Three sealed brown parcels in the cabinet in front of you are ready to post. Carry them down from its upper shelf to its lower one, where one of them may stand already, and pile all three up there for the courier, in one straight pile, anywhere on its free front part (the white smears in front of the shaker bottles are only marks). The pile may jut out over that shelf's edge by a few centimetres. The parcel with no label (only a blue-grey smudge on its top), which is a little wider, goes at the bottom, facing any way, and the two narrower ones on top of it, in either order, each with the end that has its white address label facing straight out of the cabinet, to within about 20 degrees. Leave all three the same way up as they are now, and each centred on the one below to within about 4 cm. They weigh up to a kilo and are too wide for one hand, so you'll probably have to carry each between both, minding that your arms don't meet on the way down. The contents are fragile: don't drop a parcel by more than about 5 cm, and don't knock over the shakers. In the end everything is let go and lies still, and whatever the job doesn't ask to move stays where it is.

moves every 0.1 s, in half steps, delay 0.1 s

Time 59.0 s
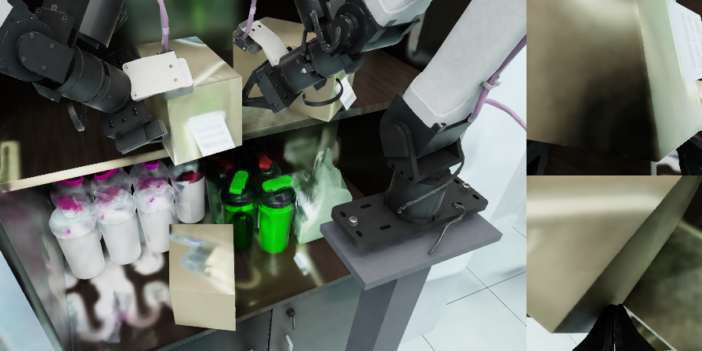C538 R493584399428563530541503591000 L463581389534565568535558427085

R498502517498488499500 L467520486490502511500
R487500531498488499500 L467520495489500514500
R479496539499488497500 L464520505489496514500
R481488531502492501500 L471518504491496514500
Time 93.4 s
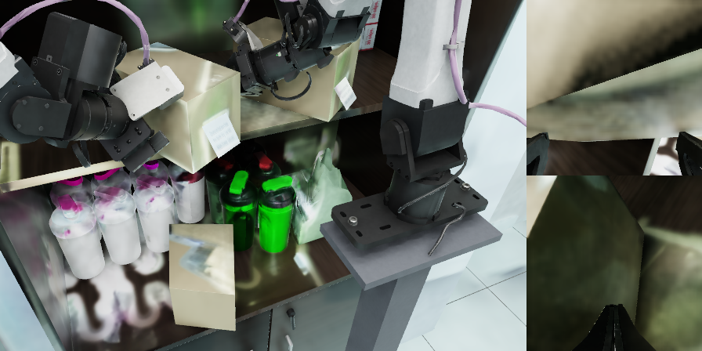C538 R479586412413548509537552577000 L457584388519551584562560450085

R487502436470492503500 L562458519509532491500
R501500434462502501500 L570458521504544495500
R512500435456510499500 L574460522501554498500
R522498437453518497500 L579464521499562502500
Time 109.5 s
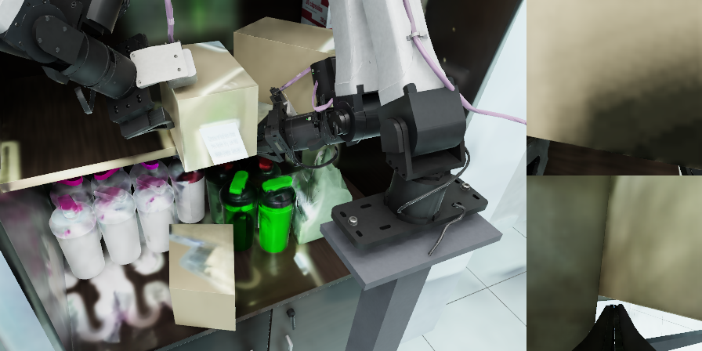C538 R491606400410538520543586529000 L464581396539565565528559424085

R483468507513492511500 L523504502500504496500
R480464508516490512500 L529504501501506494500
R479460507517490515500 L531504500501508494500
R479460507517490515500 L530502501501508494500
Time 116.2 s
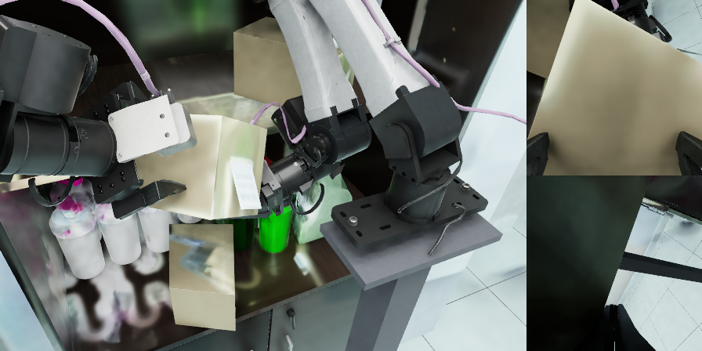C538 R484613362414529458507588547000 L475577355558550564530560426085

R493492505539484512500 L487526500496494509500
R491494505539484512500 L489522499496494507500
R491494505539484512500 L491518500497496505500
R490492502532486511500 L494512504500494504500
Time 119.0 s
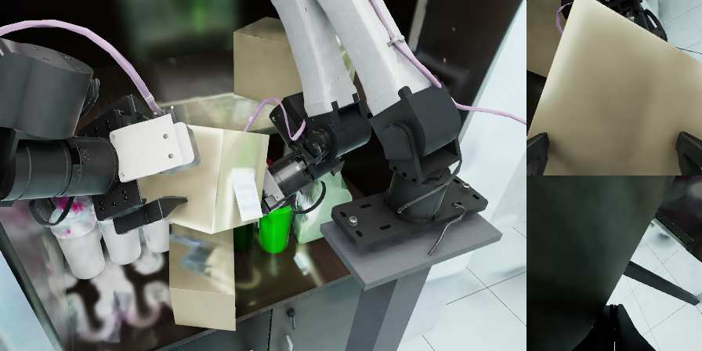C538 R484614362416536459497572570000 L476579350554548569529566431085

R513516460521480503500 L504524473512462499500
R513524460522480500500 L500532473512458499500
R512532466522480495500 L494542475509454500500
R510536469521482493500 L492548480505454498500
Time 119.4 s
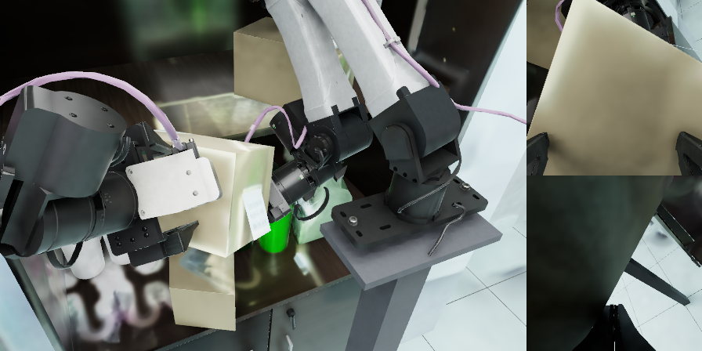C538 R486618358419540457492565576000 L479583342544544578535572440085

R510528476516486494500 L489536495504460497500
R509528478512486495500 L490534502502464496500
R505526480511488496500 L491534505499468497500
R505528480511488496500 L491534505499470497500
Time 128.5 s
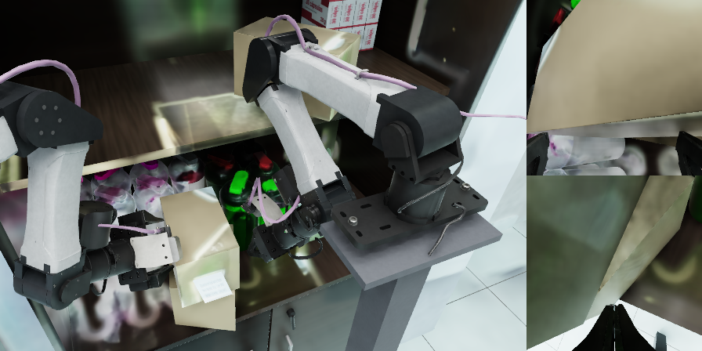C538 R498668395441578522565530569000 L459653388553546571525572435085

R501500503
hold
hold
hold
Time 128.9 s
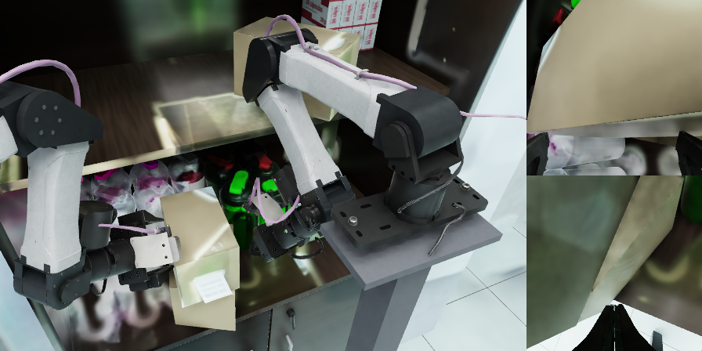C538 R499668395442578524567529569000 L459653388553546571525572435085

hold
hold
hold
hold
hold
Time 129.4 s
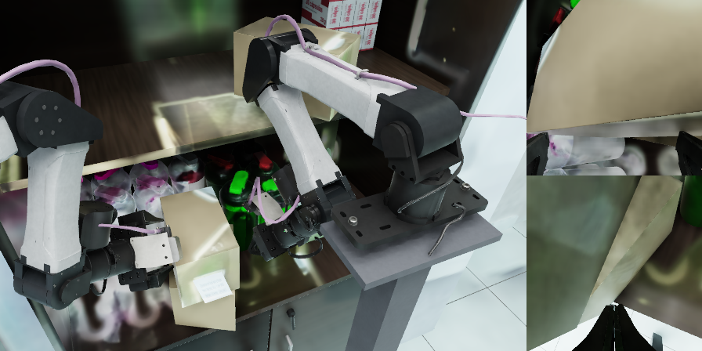C538 R498668396442577524567529569000 L459653388553547571524572435085

hold
R503498486496492494500 L497494492
R505496476495488488500 L494490486
R513490460490476480500 L491484473496500503500
R517484446487468472500 L493478472494498504500
R531480437484462465500 L496472471492494507500
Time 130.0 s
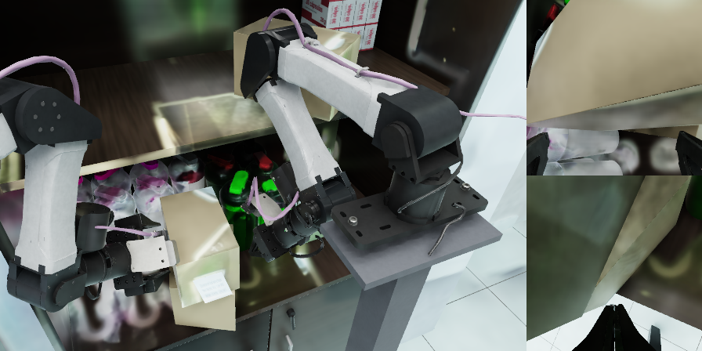C538 R499665391446582516562526574000 L457652383551551569523569431085

R544482428481460462500 L499470470488492510500
R568484424476464457500 L492470465485490513500
R585484421473466456500 L485470462483488516500
R577490433476474462500 L484480470487488514500
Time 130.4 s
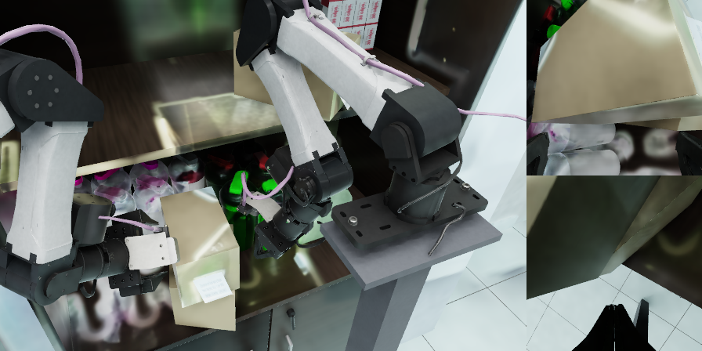C538 R504661384456590503554524581000 L458646379547557567521567429085

R585488439475480465500 L483478476490488511500
R593486441470484465500 L484476479491488509500
R600480440467488466500 L484470479492488507500
R600474435463490471500 L495460487496490503500
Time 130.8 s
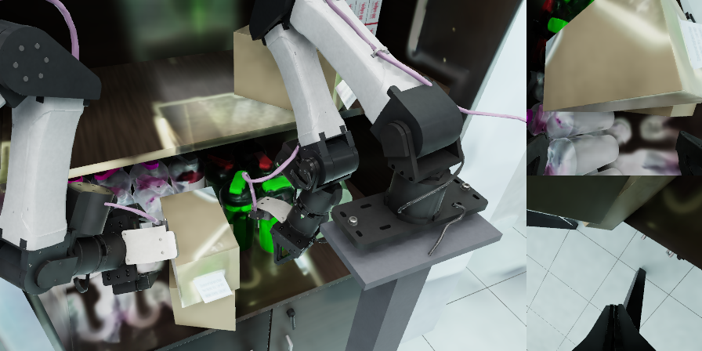C538 R515659380468594492554525581000 L456641375541562567521565427085

R599472424459490474500 L504460491498492499500
R596470418457490475500 L508462493499494497500
R591462413451490481500 L519460494501496494500
R589454414447490485500 L529458496502498492500
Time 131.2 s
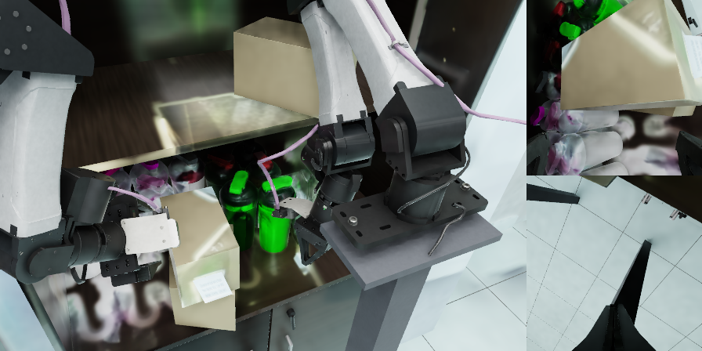C538 R527655375476595480557530576000 L459633375540560569523566428085

R570460425454490489500 L524472496501500494500
R561454443455488496500 L531470500501502489500
R557448456454486502500 L538470501501502489500
R561434479455488509500 L547464503503506486500
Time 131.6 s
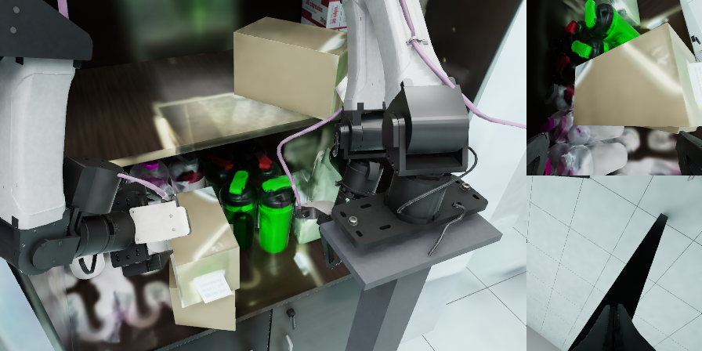C538 R537651372478592466560540570000 L464627375544557569525566429085

R562424486455486514500 L559456507503508484500
R541432466460482514500 L543468508503506486500
R533420456455482518500 L540470509501506485500
R530408452454484522500 L543472508501506485500
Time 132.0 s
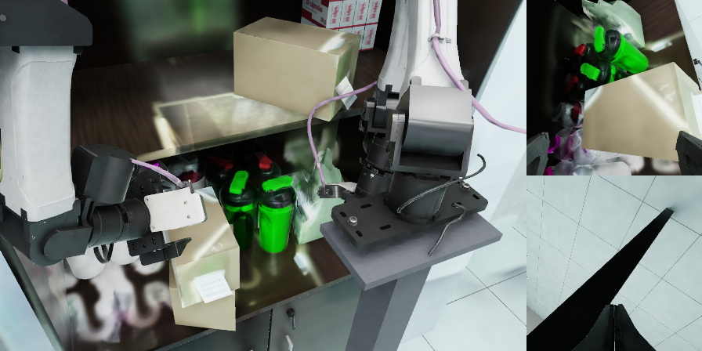C538 R545646378475588459558548566000 L472621376550552569527567431085

R526414461458488522500 L541474507502506487500
R526406475463494522500 L547468509503508486500
R520396472459496525500 L546466511503508484500
R516394468458496526500 L540468513503508486500
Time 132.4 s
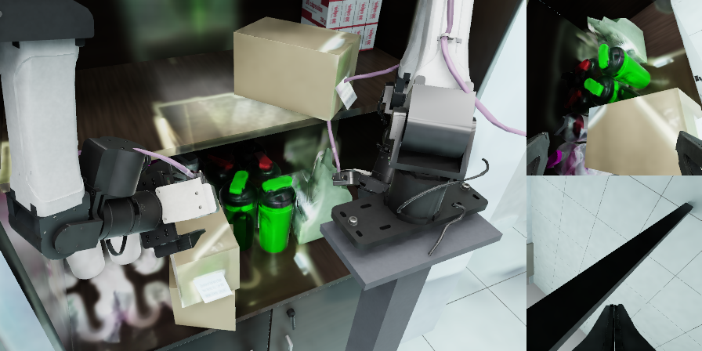C538 R552636381467580450554559560000 L478616378555547569529567431085

R516386477459502525500 L542466514503508486500
R511380477458504526500 L543464512502508483500
R508374479458506526500 L545464513502508483500
R503370488457512524500 L544464515502508483500
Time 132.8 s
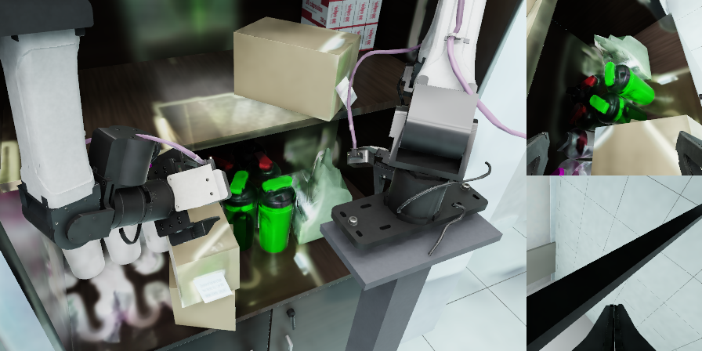C538 R556626385460573445552567552000 L484611380560541568532566432085

R499368493457516524500 L543462517501508485500
R496364500456520523500 L540460519503508486500
R490384488462518519500 L531470513502506487500
R487390500462520515500 L529472514502506487500
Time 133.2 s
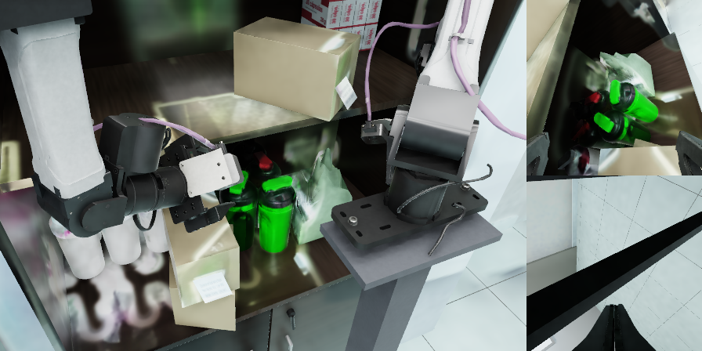C538 R559616390452567444553573543000 L489606383563537568534565433085

R486390511463522513500 L530472517500506487500
R491388533465526508500 L533466523501506485500
R487404518467522508500 L528470520500506487500
R480420519470520507500 L522470524500504487500
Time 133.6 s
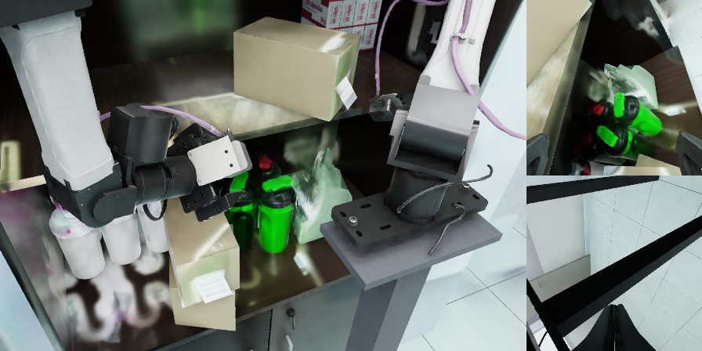C538 R560607399447565446558574534000 L492603386566533567537564432085

R474434530474516503500 L518470527498504486500
R478442554480516499500 L521464535499504484500
R475454532479512501500 L515470529497504488500
R473464529482510505500 L506470534497502488500
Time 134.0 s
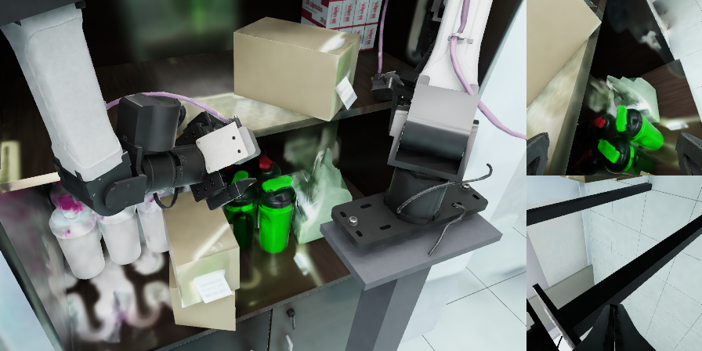C538 R560603411447569452564571530000 L496599390569529566540561431085

R472472531487506505500 L502470537495502487500
R472476553496504505500 L503464544496502485500
R474476536493502505500 L503468535497502488500
R471472533500496509500 L499464539497500488500
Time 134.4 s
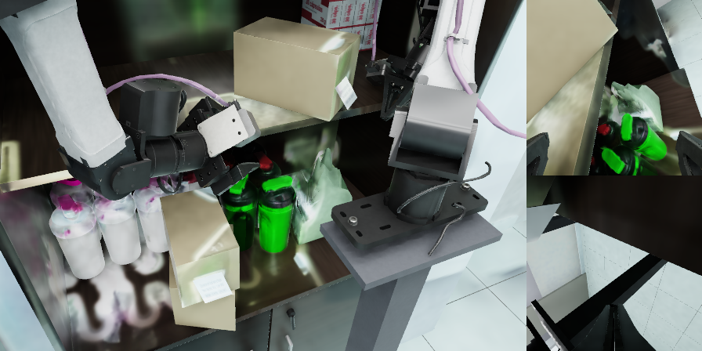C538 R558603422448574457566566535000 L496596395570527566543558431085

R470470534505488512500 L494458544498500486500
R473472527503488512500 L495460542500500487500
R471470524507480517500 L488450548501500485500
R471472510508476520500 L487448545500500487500
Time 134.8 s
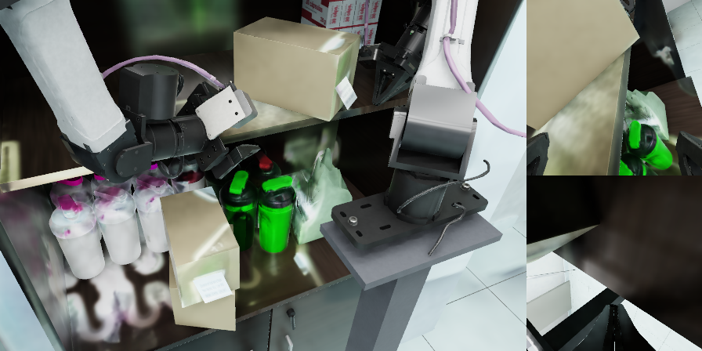C538 R557601431450578463564562545000 L495592401571524567547555431085

R476474499505478518500 L491454538499500488500
R477476498503476517500 L490452535501500489500
R478478494501478516500 L490458531501500489500
R478478494501478516500 L489464528503500490500
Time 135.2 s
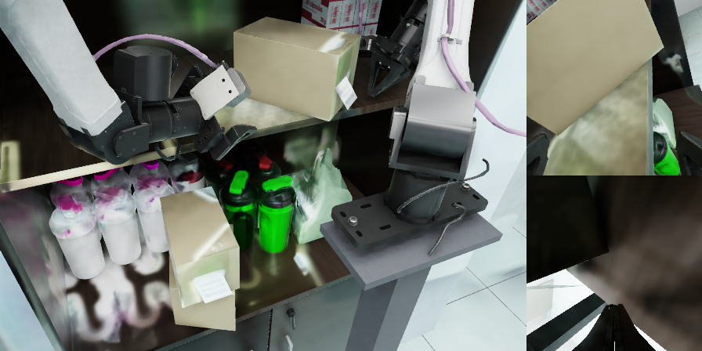C538 R555599436451581467557559558000 L493587406571521567550552431085

R479480488498480517500 L487466527502500492500
R481482484495484515500 L491468522502500492500
R483486481493486514500 L492466521504502493500
R481486480492486512500 L495464520504502493500
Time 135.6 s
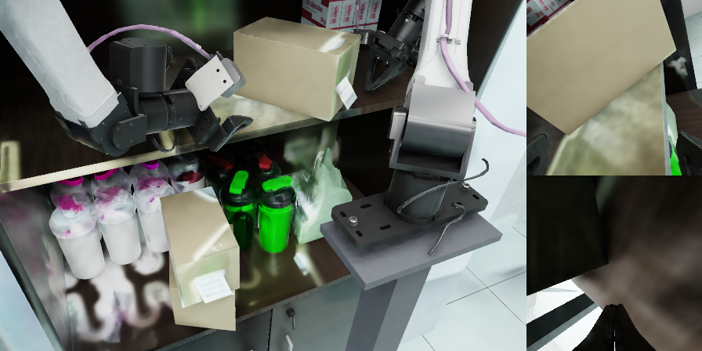C538 R555598439451581468551556565000 L491585408570520568552551431085

R481486480492486512500 L492464521504502493500
R482486482494486513500 L492464521504500493500
R483486481492488512500 L493466519505500494500
R485488477490490511500 L495472515504500495500
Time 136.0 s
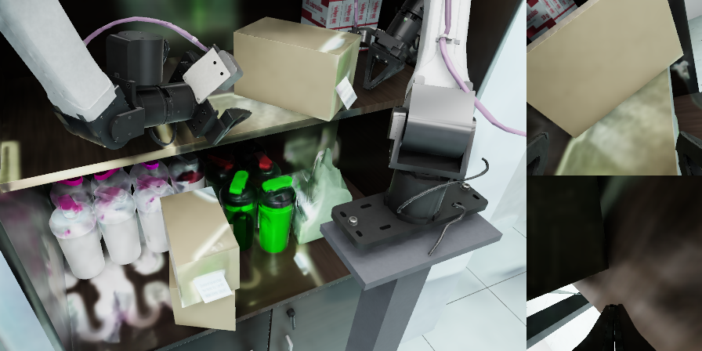C538 R554598440452582469547554570000 L490583410571519568553550432085

R485488475488492510500 L497476512504502495500
R485490475486494511500 L497478512
R485490475485496508500 L497476512504502495500
R485488475485496508500 L497476512504500495500
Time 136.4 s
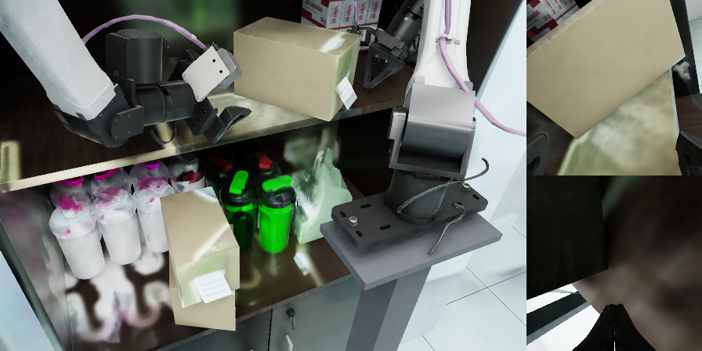C538 R554598440451582469545554571000 L490583410571519568553550431085

R486488473485496508500 L498478513
R489488477488498507500 L497480510
R494490484491500505500 L499486506
R496494489495500502500 L499492502
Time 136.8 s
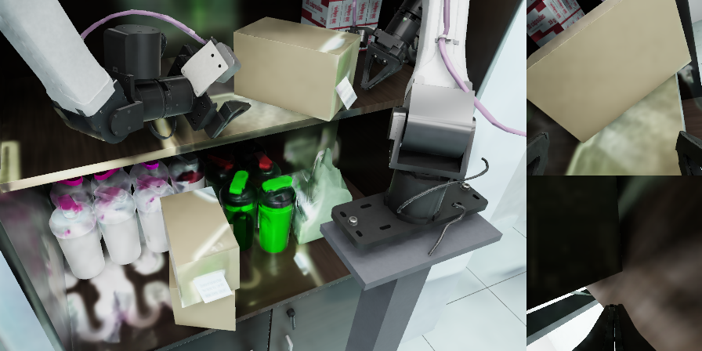C538 R552596437449578464542559569000 L490581412571517569554550432085

R500498496
hold
hold
hold
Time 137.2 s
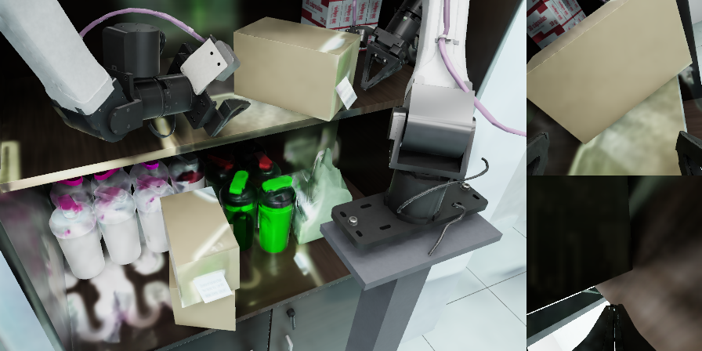C538 R552596437449578463542560568000 L490580412571516568554550432085

hold
R497500510505498503500
R492496521512496508500
R482492538520492514500
R472488549527488522500
R451488545518502531500
R436488536508514537500
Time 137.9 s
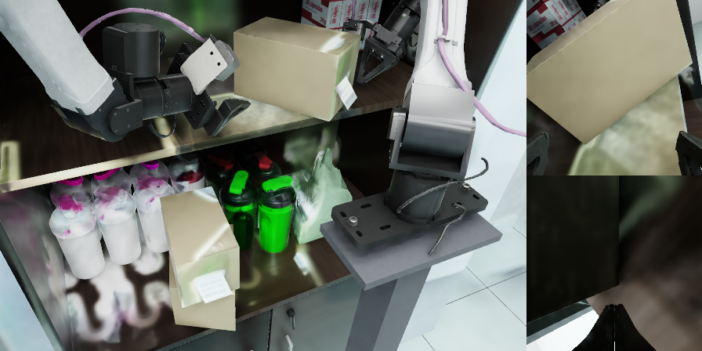C538 R549595443444577470535555576000 L490580412571516568554550432085

R437488511499522538500
R444484497497522534500
R454486475493516528500
R462478468494508522500
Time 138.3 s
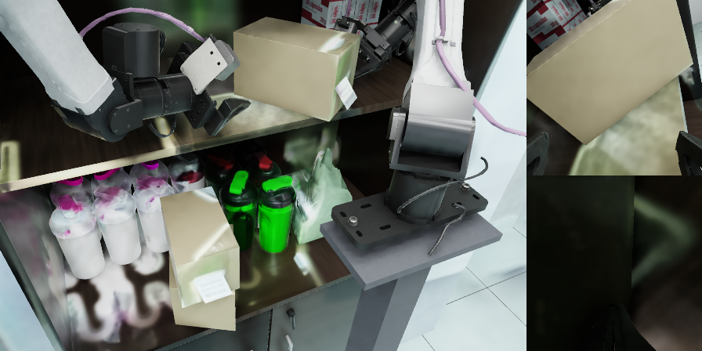C538 R540596442429565472530564571000 L490580412571516568554550432085

R464470456495502520500
R463468449499496520500
R472468462502496514500
R472472466503496512500
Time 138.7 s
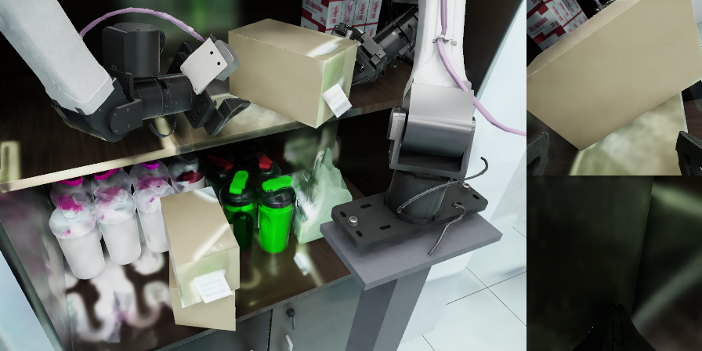C538 R536595435423556469525570567000 L490580412571516568554550432085

R473474469505496513500
R471476464503494512500
R477476473504494511500
R479478479503496508500
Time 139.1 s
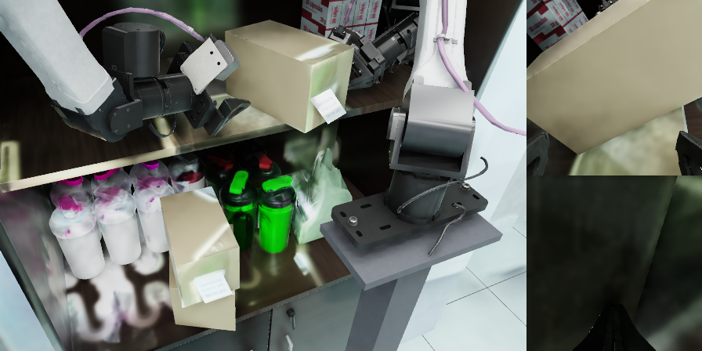C538 R533595430421552468520572567000 L490580412571516568554550432085

R481476480504496506500
R481476475501496507500
R481478475502496505500
R483478481503496504500
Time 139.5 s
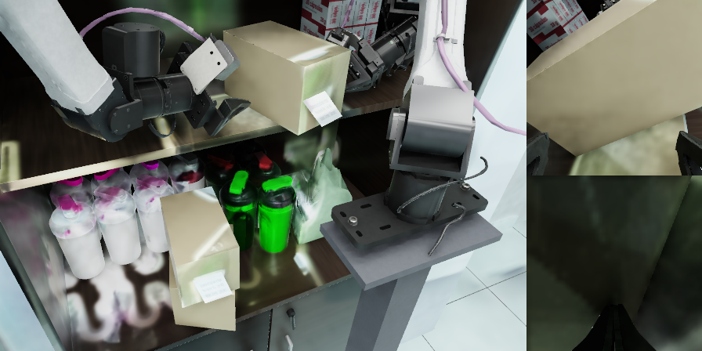C538 R532594428419549467517572567000 L490580412571516568554550432085

R484478479502496505500
R485478481504496506500
R486480482502498505500
R489480486
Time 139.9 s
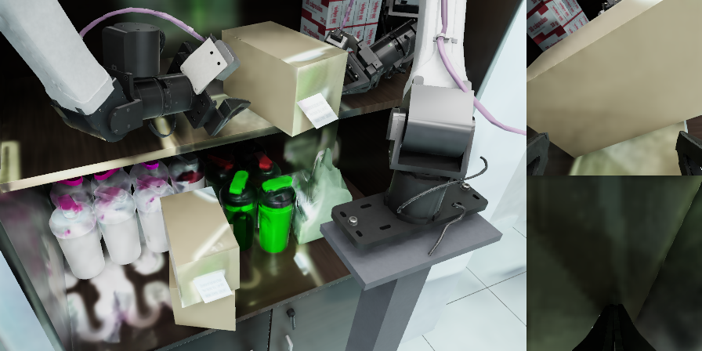C538 R531594426418547466514573567000 L490580412571516568554550432085

R491480491
R492480494
R493480492
R493480492
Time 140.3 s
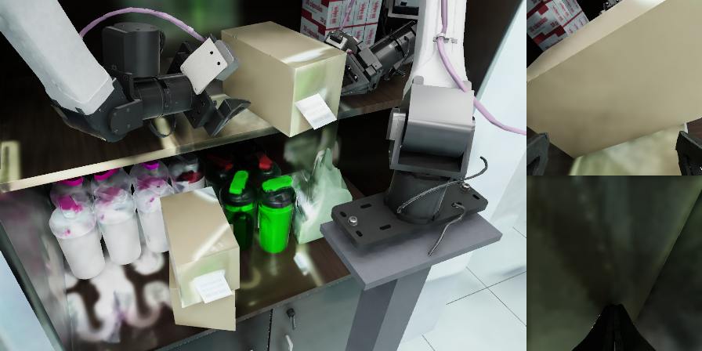C538 R530594425418546466514573567000 L490580412571516568554550432085

R494482495
R495486497
R496492498
R499496497
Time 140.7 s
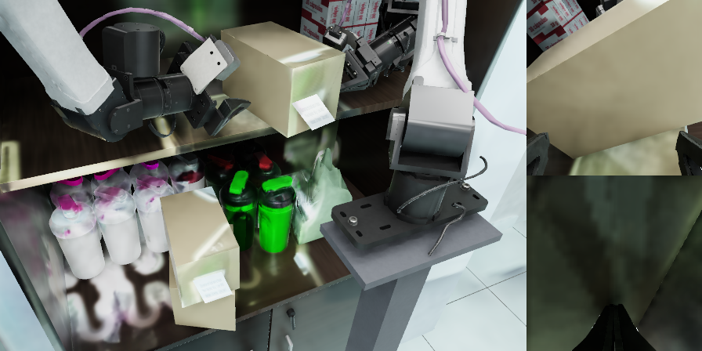C538 R530592425419547466514572568000 L490580412571516568554550432085

R499498497
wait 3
R495492515499504506500 L510508507499502502500
R490486531498510513500 L520518514
R481482549500516518500 L530528521496504503500
R477488556501520521500 L531552519492504507500
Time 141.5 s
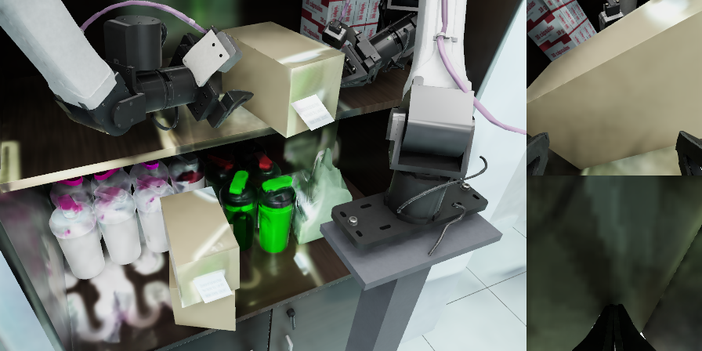C538 R528588428416544469512572568000 L492574415572510569555552435085

R478500549498520521500 L527582513486504511500
R485510540497518516500 L521596502480504513500
R486510533496516513500 L519592498482502514500
R489510528497512512500 L514582498485502513500
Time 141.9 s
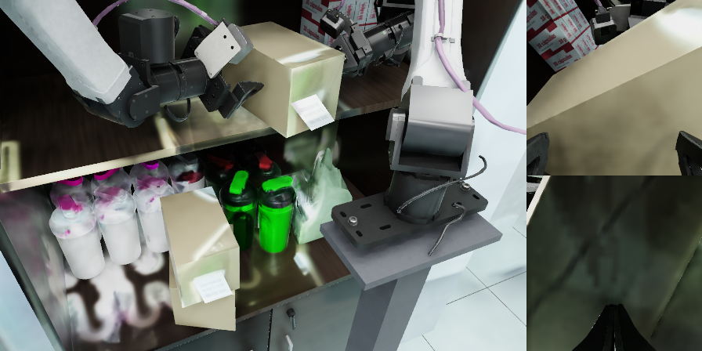C538 R524585433410536476511573567000 L496576418572512568554552434085

R489510528496512509500 L513576500486502511500
R493514523495510506500 L510574498487502509500
R495518515496508505500 L508574497487502509500
R496520509496506503500 L510574498488502510500
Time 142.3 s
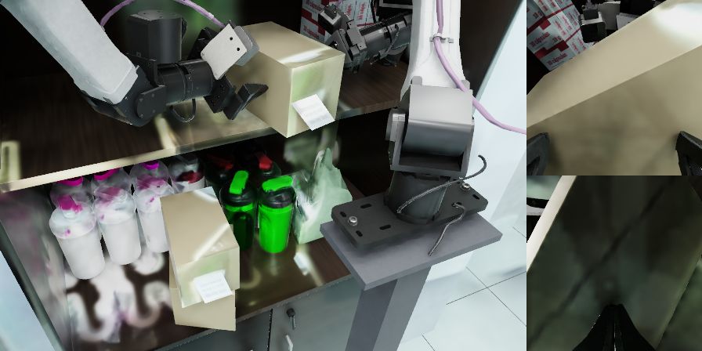C538 R522584435408532479510574567000 L497576419573512568554551433085

R495522506495504502500 L511570496488502510500
R493524501493502501500 L511568496488502510500
R493524496491500500500 L512564495489502508500
R492524494491500500500 L512560493491502509500
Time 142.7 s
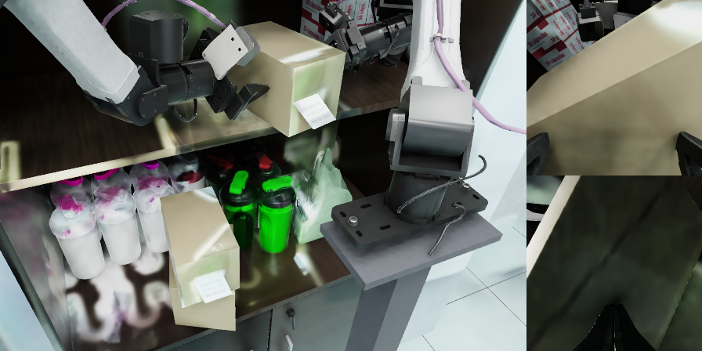C538 R522584436407531481511573567000 L498577420573512567553551433085

R492524494491500500500 L512560493491502509500
R492524494491498500500 L512560493491502509500
R492524494492498498500 L512560493491502509500
R492524494492498498500 L512560493491502509500
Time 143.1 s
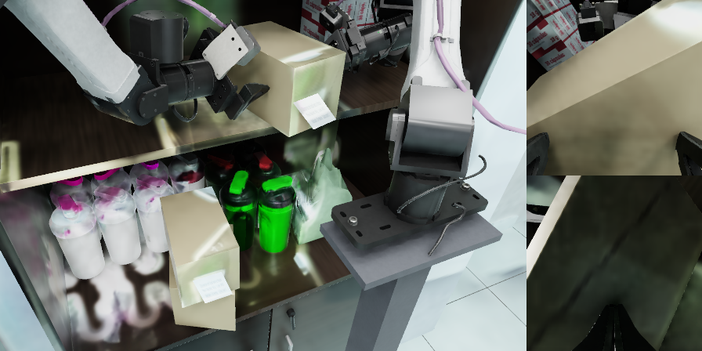C538 R522584436407531481511574567000 L498577420573512567553551433085

R492524494492498498500 L512560493491502509500
R492522494494498499500 L512560493492502507500
R493520492495496497500 L512560493492502507500
R494518490496494498500 L512560493491502509500
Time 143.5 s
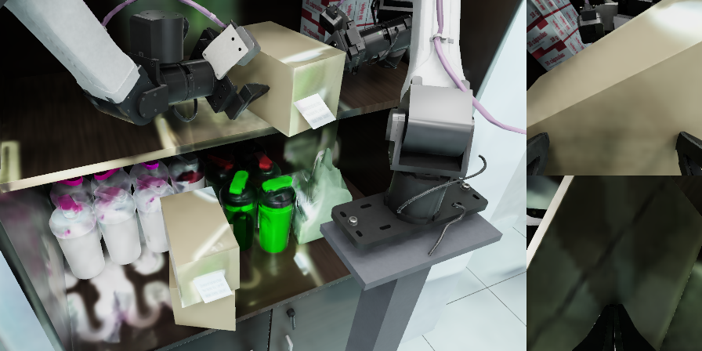C538 R522584436406530482512575565000 L498577420573512567553551433085

R495518491497494496500 L512560493491502509500
R495518491497494496500 L512560493491502509500
R495518491497494496500 L512560493492502507500
R495518491497494496500 L512560493492502507500
R495518491497494496500 L512560493492502507500
R495516491499494497500 L512560493491502509500
R495516491499494497500 L512560493491502509500
R495516491499494497500 L511560492492502507500
R495516491499494497500 L512560493492502507500
R495516491499494497500 L512560493492502507500
R495516491499494497500 L512560493491502509500
R500500500500500500500 L500500500500500500500
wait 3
R507504504501496498500 L502510487496500505500
R514506507504494495500 L502516477489498508500
R514516507504494495500 L504540469493500505500
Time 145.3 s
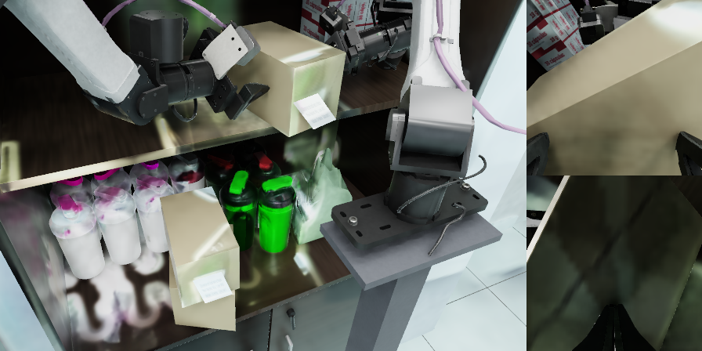C538 R521585437406529482511576564000 L498577420573513567553551432085

R518520504504494495500 L507560468495502502500
R518518504 L506570474
R518516504 L501582480496504498500
R518512504505500498500 L498598481496504500500
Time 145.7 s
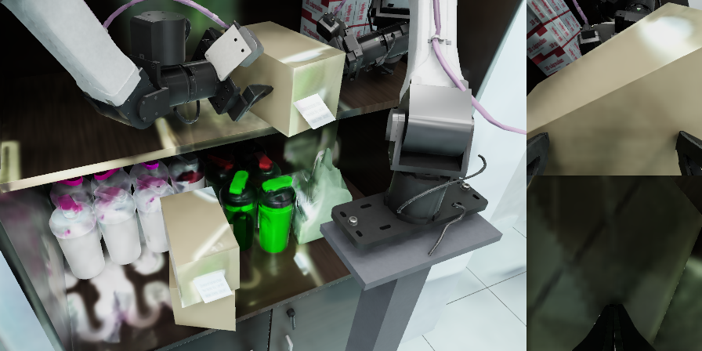C538 R521588436407530479510577563000 L499576417574510567554552434085

R517510506506500496500 L499600479493506501500
R517510506506500496500 L499582484492504503500
R517508506506500496500 L499558488491502505500
R517498506506500496500 L498534499487498509500
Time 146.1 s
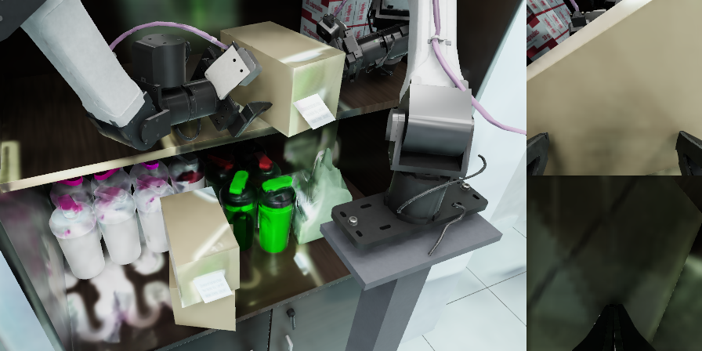C538 R521588436407530479510577563000 L499583417574509567554552434085

R515490505506500496500 L494526508482494514500
R515488505506500496500 L495522511481494515500
R513486504506500496500 L496508509487494514500
R513486504506500496500 L500504504491496509500
